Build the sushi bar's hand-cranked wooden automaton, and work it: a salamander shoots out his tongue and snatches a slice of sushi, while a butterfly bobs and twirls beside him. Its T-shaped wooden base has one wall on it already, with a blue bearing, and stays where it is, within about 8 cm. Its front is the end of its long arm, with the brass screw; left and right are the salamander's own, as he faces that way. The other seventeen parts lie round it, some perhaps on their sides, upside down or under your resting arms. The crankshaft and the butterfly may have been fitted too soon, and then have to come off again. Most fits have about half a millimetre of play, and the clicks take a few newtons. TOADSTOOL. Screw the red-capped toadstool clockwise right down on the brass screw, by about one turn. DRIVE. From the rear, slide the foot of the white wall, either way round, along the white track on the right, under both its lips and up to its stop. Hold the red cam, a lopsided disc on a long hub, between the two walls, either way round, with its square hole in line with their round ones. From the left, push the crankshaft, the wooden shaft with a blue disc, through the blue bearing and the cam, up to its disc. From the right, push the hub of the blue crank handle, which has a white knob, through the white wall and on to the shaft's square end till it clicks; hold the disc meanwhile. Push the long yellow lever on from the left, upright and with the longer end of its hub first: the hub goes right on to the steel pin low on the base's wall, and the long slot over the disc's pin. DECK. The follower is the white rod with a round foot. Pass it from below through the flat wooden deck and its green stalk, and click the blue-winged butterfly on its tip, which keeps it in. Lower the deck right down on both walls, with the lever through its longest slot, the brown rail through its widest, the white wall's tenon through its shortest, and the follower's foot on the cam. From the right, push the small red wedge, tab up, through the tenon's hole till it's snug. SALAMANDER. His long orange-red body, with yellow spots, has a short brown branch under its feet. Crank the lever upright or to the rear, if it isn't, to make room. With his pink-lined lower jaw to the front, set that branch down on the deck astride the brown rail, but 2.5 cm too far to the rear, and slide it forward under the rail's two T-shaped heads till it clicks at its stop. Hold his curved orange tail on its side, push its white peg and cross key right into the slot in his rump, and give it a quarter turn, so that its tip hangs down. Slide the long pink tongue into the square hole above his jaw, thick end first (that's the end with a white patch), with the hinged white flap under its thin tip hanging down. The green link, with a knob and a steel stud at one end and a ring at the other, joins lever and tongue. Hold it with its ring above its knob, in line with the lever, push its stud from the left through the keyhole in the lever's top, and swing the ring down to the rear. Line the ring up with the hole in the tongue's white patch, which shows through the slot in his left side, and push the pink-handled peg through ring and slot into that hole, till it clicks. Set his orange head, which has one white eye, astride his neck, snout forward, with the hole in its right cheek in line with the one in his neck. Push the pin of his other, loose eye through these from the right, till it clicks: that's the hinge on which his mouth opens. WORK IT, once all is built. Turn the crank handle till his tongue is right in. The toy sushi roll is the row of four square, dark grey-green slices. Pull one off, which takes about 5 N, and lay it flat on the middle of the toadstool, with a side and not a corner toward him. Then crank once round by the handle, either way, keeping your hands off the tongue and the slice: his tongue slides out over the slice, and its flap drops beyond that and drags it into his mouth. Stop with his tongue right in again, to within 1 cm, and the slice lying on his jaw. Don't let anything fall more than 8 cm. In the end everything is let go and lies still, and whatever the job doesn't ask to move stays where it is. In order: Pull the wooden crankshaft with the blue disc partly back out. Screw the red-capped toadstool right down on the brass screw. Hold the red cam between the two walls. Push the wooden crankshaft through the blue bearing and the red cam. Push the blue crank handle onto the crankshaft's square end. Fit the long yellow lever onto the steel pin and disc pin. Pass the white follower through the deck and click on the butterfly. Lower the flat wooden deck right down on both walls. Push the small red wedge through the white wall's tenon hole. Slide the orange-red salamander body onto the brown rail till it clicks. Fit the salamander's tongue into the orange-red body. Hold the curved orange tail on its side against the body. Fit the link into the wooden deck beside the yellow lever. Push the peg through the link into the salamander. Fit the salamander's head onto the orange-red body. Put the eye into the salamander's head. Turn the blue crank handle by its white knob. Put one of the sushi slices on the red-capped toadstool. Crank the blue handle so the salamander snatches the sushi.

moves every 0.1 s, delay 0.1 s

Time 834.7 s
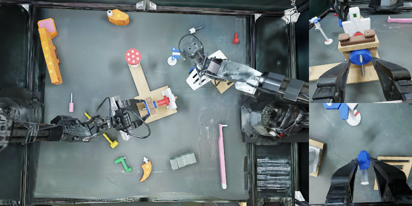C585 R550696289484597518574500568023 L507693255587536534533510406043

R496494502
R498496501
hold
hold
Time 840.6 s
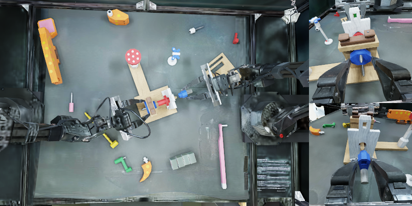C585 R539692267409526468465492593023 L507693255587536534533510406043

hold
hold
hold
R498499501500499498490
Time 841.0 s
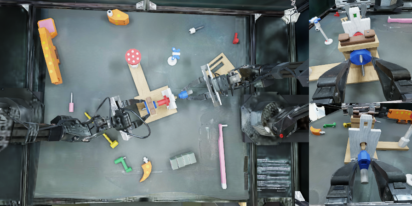C585 R539692267409526468465492593023 L507693255587536534533510406043

R496499501500498497490
R495498500
R493497501
R492496501
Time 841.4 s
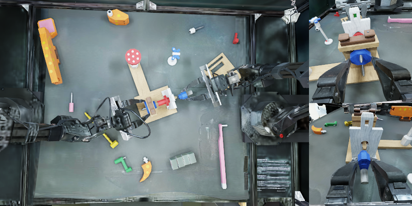C585 R539693266410529466463495593023 L507693255587536534533510406043

R492496501
R492496501
R491495502
R493496502
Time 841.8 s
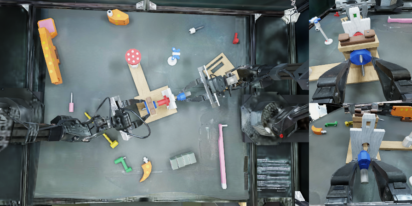C585 R537693265411529466463495593023 L507693255587536534533510406043

R493495503
R493495503
R494496502
R493495503
R493495503
R494495503
R494496503
R494496503
R493495502
R494495503
R493495503
R494495503
R496496502
R497497502
R499497503
R501498503
R502498504
R503498504
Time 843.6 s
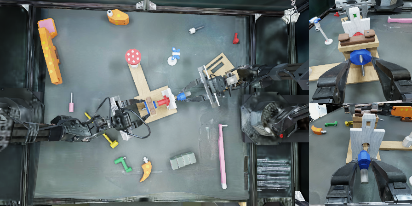C585 R538693265411529465462494592023 L507693255587536534533510406043

R502497505
R501496507
R498496506
R496496505
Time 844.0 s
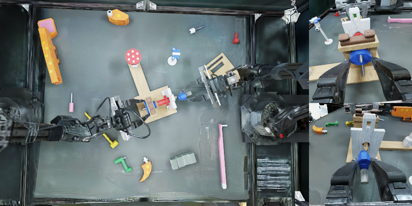C585 R538693265411529465462494592023 L507693255587536534533510406043

R496496505
R496496505
R496496505
R497496504
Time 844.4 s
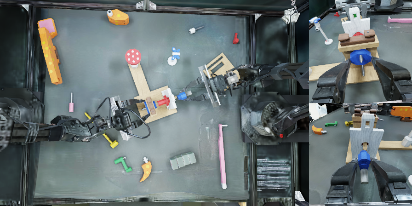C585 R538693266411529466463494593023 L507693255587536534533510406043

R497496504
R497496504
R497497503
R498498502
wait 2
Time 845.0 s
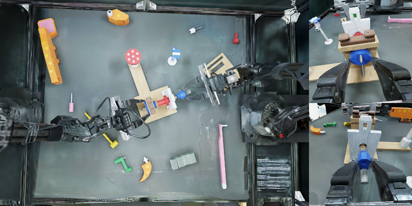C585 R537692267410528466463493593023 L507693255587536534533510406043

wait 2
R499500498
R498500498
R497500497
R497500497
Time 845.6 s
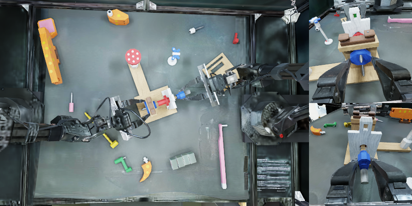C585 R537692266410528466463493592023 L507693255587536534533510406043

R497500498
R497501499
R498500498
R498500498
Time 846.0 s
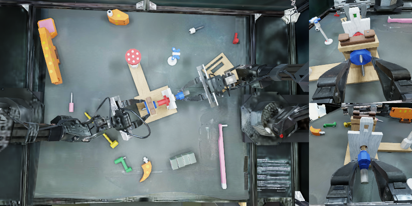C585 R536692266410529466463493593023 L507693255587536534533510406043

hold
hold
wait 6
R497500499
R495500497498499501490
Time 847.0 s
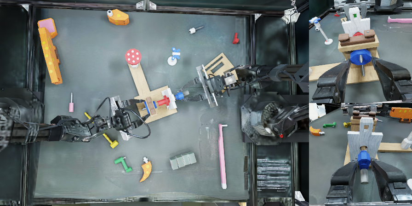C585 R535692266410529467463493593023 L507693255587536534533510406043

R492499497
R492499496
R492499496 L501500500
R492499496 L502500501
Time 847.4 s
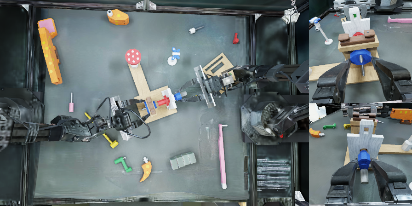C585 R533692265410528466463494593023 L507693255587536534533510406043

R492500496 L502500501
R492500496 L503499501
R492499496 L503500501
R492499495 L503500501
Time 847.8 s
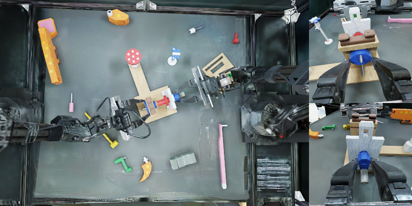C585 R531692264410528466463494593023 L507693255587536534533510406043

R493499496 L503499501
R496499498 L503500501
R497499498 L502499501
R497499498 L502499501
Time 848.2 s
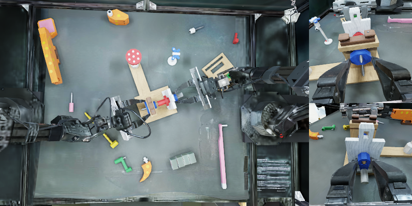C585 R530692264410528466463494593023 L507693255587536534533510406043

R497499498 L503499501
R498499498 L502500501
R498499498 L503500501
R498499498 L503498501
R498499498 L502500501
R498499498 L502499501
R498499498 L503499501
R498499498 L503498501
R498499498 L502499501
R498499498 L501499501
R497499499 L499500500
R497499499 L500499500500500500515
R498499498 L500499500500500500515
R498499498 L500500500500500500513
hold
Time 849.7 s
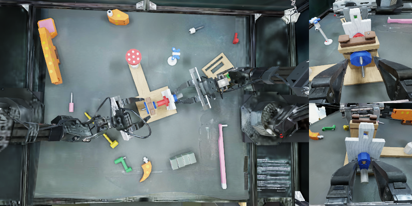C585 R530692263410528466463495593023 L508693255587536534533509406056

hold
L498501499
hold
L491498497
L484495494
L481494492
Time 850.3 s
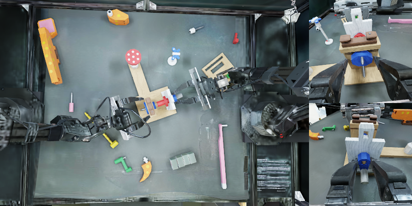C585 R529692263410528465463494593023 L506692256586536535534509406056

L486496491
L488498492
L488497494
L488497493
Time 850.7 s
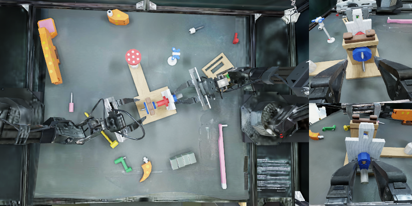C585 R529692263410528465463494593023 L502691254587536535534509406056

L488497493
L488498493
L489498493
L490499493
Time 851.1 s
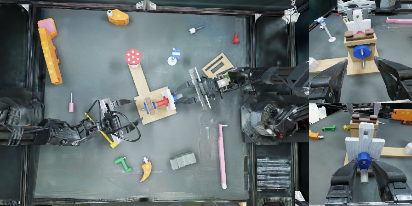C585 R529692263410528465462494593023 L500689253587536535534509406056

L492500494
L494501495
L495502496
L496502496
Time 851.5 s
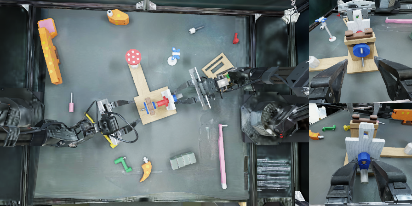C585 R529692263410528465462494593023 L499689253587536535534509406056

L496502496
L496502497
L497501497
L499500498
hold
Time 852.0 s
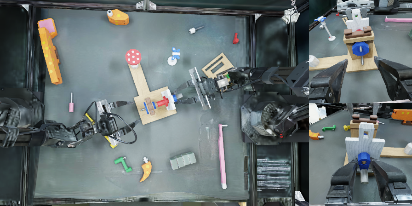C585 R529692263410528465462494593023 L498689252587536534533509406056

hold
hold
L496495508502501507469
L493489516504502513469
L488496525504503517481
